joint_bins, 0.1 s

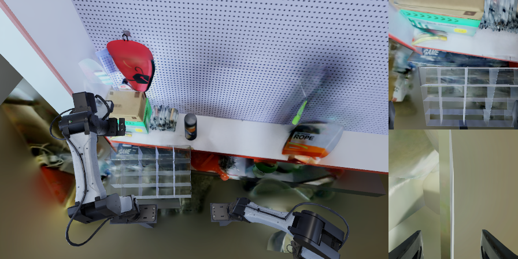R joints -124 130 52 4 -12 -27, -170 -551 199, 3 -33 -94, -100 8 -6, 49. L joints 13 76 99 -84 5 11, 272 280 651, 49 2 -87, 2 -100 -1, 98. Camera -155 -42 1314, 53 -1 -85, -2 -100 0

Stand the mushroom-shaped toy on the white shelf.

127 121 126 124 128 127 131 128 128 128 128 128 128 255
